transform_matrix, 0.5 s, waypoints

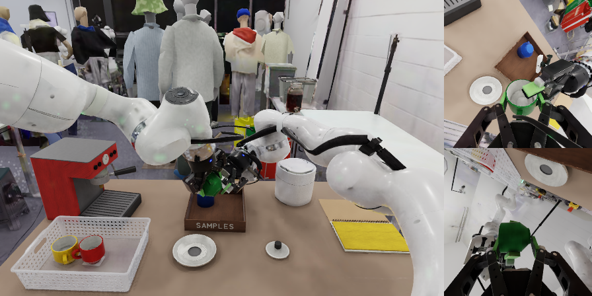R 484 -4 193, -85 52 -4, -44 -75 -50, 69. L 484 7 185, 43 -16 -89, 63 -66 42, 66. Camera -240 -25 624, 92 0 -40, 1 -100 1
right matrix: 0.289 -0.435 -0.853 0.484 0.408 -0.750 0.521 -0.004 -0.866 -0.498 -0.039 0.193; gripper: 0.069
left matrix: 0.653 0.625 0.428 0.484 0.735 -0.659 -0.158 0.007 0.184 0.418 -0.890 0.185; gripper: 0.066

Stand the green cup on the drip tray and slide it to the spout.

right matrix: 0.300 -0.442 -0.846 0.487 0.401 -0.746 0.532 -0.002 -0.866 -0.499 -0.046 0.190; gripper: 0.082
left matrix: 0.644 0.628 0.437 0.483 0.744 -0.647 -0.166 0.006 0.179 0.431 -0.884 0.187; gripper: 0.026
